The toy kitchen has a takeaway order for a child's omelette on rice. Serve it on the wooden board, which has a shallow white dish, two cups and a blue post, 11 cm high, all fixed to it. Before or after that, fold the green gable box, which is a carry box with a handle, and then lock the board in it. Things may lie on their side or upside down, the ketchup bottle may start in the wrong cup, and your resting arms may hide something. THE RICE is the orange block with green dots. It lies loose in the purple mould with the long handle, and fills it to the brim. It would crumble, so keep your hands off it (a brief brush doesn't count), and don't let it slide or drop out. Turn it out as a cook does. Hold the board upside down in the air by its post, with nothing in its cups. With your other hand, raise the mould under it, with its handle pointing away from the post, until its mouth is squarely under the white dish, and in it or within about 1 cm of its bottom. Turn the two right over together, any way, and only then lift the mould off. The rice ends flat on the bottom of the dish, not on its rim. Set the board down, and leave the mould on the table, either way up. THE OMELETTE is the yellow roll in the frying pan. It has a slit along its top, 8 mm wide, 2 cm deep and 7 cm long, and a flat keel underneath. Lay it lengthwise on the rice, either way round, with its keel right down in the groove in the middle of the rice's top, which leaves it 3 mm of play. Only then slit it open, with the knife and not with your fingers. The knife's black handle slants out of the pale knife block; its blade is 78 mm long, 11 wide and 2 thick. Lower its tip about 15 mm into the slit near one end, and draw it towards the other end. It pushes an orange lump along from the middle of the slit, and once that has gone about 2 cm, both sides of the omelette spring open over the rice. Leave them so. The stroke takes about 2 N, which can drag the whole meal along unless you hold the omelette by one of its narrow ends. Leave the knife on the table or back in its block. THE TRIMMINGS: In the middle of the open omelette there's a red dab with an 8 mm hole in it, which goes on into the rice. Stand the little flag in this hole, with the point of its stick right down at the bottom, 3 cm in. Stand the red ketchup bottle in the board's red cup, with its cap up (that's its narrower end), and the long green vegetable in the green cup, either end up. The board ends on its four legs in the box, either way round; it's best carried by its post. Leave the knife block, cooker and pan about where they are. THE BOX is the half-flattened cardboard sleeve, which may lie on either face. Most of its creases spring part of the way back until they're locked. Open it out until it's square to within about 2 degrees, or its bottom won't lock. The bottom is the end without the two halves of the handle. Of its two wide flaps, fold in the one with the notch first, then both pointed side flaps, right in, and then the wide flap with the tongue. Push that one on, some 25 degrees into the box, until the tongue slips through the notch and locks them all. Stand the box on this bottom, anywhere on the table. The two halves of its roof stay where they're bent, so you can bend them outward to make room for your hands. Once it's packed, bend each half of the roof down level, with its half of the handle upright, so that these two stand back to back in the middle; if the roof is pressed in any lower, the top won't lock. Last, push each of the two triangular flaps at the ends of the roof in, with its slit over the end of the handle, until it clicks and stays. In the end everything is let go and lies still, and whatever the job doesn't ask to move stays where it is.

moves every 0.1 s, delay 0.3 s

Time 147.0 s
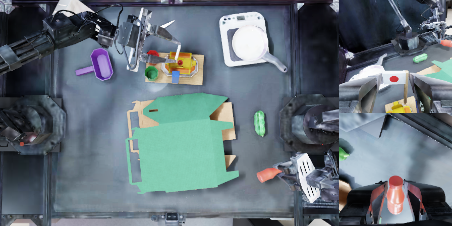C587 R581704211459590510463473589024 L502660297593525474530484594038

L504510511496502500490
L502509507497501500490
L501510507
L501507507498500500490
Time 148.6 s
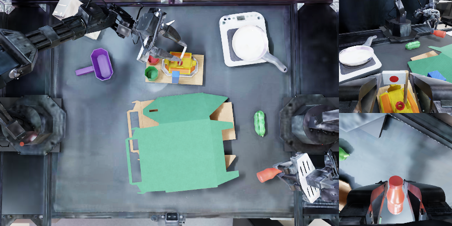C587 R581704211459590510463473589024 L505679302588528462539501592038

L501491505
L500493503
L500495502
L500496501
L500496500
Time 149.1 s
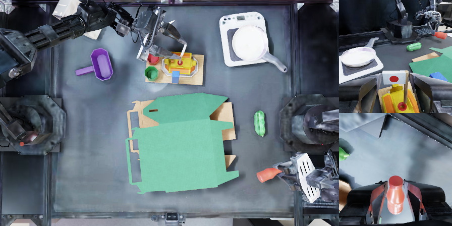C587 R581704211459590510463473589024 L505678303589527463538500592038

L500498499
L500497500
L500497499
L500498499
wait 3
L500500501
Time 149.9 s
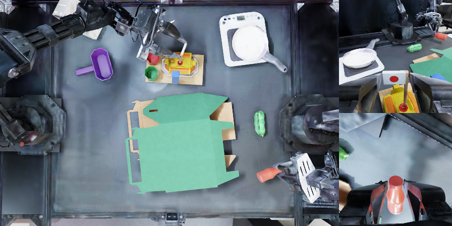C587 R581704211459590510463473589023 L505677303589526463538500592038

L500502502501500499490
L500504501
L500506501
L500509501
L500511500
L499514500
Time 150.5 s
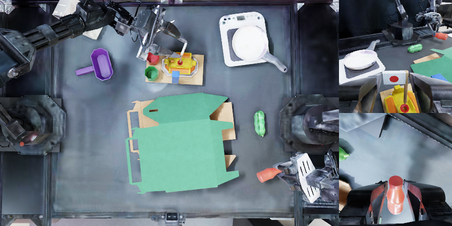C587 R581704211459590510463473589023 L506677304590526464538497592038

L499517501
L499518500
L499518500
L499519499
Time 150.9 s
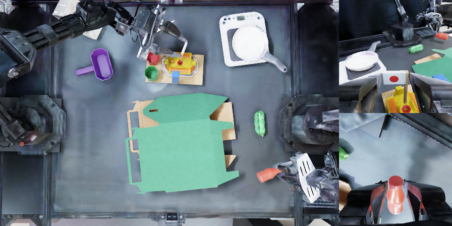C587 R581704211459590510463473589023 L506677304590525464538496592038

L499519499498500502490
L498521500498500502490
L498523498497500502490
L498523499497500502490
